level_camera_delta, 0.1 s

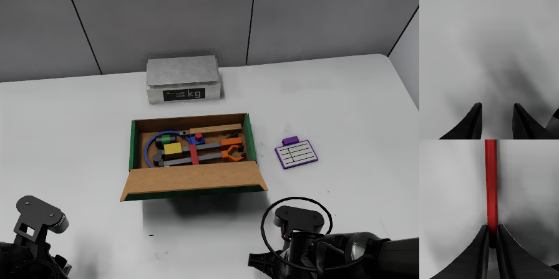R 141 662 142, 4 99 17, 98 -1 -20, 7. L -258 604 133, 10 97 20, 91 -1 -42, 24. Camera 677, 0 84 55, 100 0 0

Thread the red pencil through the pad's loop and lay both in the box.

R499497500500501501493 L500500500500500500501
